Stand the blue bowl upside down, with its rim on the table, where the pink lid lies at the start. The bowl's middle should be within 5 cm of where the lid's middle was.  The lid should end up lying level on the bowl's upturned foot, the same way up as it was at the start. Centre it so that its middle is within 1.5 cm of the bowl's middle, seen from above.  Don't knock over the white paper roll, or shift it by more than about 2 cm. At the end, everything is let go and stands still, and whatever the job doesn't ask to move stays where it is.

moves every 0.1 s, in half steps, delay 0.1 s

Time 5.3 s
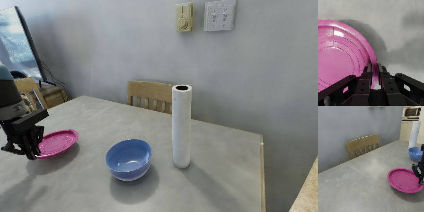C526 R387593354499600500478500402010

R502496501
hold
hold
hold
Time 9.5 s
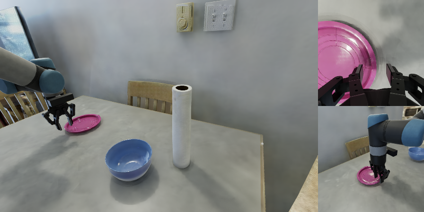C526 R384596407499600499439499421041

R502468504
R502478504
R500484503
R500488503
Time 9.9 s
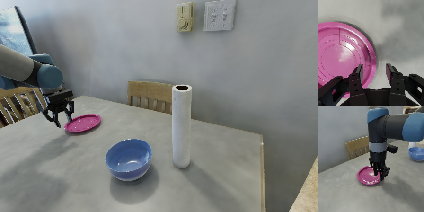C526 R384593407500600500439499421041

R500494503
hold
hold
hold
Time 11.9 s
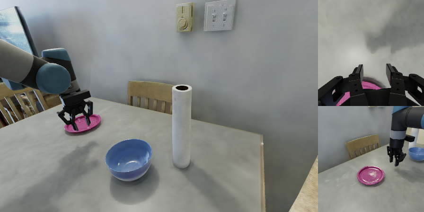C526 R421587385502600503426504432041

R688464290508534491500
R650468323506528492500
R648470298505532491500
R629472295505532491500
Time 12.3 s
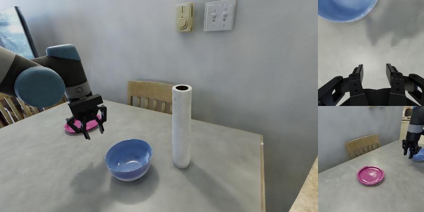C526 R441584364506600505419508442041

R613474302504530493500
R586480335504524493500
R556484386502516494500
R532490430501510496500
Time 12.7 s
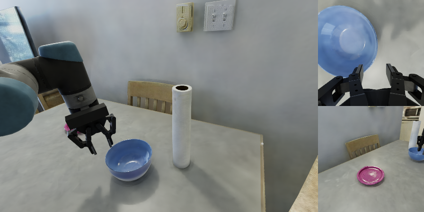C526 R454582342509599506413511452041

R515492463500506497500
R508494481
R505494491
R502494494
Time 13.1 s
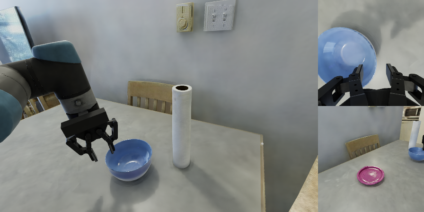C526 R456581338510599505412512454041

R501494498
R501496498
hold
hold
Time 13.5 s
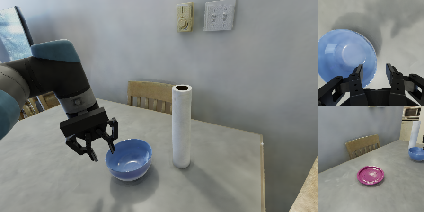C526 R456581337511599505412512454041

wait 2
R499514502502500501495
R500526503502500501495
R500536503502500501495
R503546503
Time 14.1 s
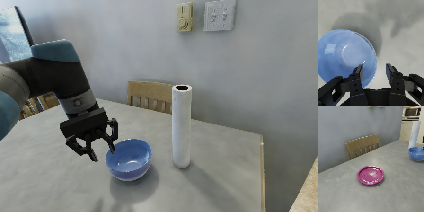C526 R456582337511599506412512454038

R503550503
R503554503
R502554501
R500546503500500500490
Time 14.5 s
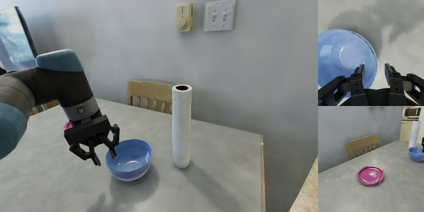C526 R456587337511599506412512454036

R500538503500500500490
R499526502500500500464
R499518502500498500464
R499512502499498502470
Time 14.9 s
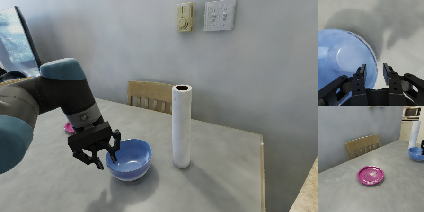C526 R457591338511599506412512455026

R499510502499498502474
R499508502499500502484
R499506502
R500504500500500500495
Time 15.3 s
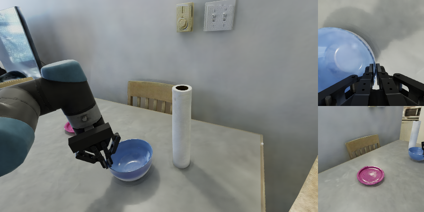C526 R457591338511599506412512454005

R500504500500500500495
R500504500
R500504500
R498504499
R498504499
R498492499
R498480499
R498468499
R500458500
R502450501
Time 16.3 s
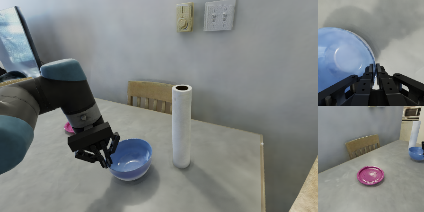C526 R456590337510599505412512454005

R502446501
R503444503
R503442503
R503442503
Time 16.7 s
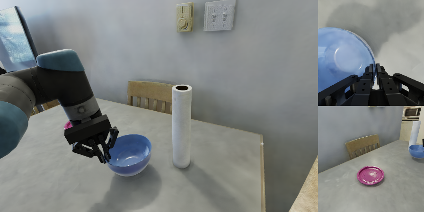C526 R456584337510599505412511454005

R503442503
R502454501
R502466501
R502476501
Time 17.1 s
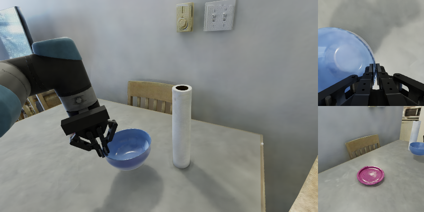C526 R456579337510599505412511454005

R503484503
R503488503
R503490503
R502494501
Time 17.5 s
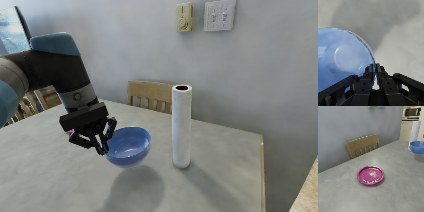C526 R456577338510599506412512454005

hold
hold
hold
hold
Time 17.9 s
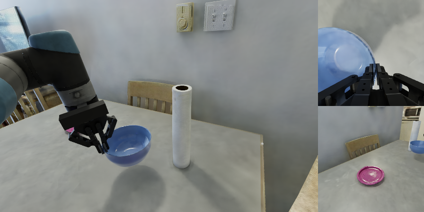C526 R456577338511599506412512454005

hold
R495504503500500503495
R483506514499498507495
R463510529497496516495
R438512547497496526495
R409514562493494536495
R379512576490494546495
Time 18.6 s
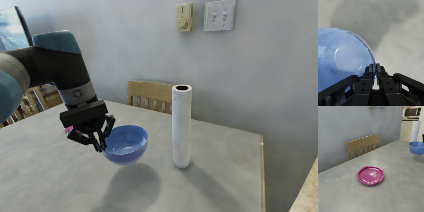C526 R452577342504600505412506453005

R353508583486492554495
R329500587481492560495
R309490586476494566495
R294478581472494568495
